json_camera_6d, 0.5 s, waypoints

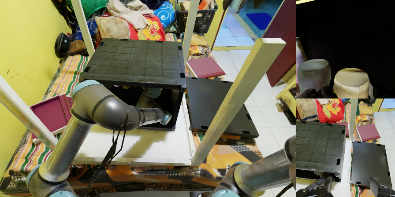R 229 -232 382, 0 20 98, 100 -2 1, 73. L -81 -190 1110, -38 -49 78, 92 -28 27, 60. Camera 907, 1 -62 -79
{"right": {"position": [0.229, -0.232, 0.382], "rotation": [-0.025, -0.980, 0.198, 1.000, -0.024, 0.009], "gripper": 0.073}, "left": {"position": [-0.081, -0.190, 1.110], "rotation": [-0.086, -0.826, -0.557, 0.920, -0.280, 0.273], "gripper": 0.060}}

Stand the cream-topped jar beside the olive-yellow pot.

{"right": {"position": [0.229, -0.232, 0.381], "rotation": [-0.026, -0.980, 0.199, 1.000, -0.025, 0.008], "gripper": 0.073}, "left": {"position": [-0.081, -0.186, 1.115], "rotation": [-0.086, -0.826, -0.557, 0.921, -0.280, 0.272], "gripper": 0.020}}
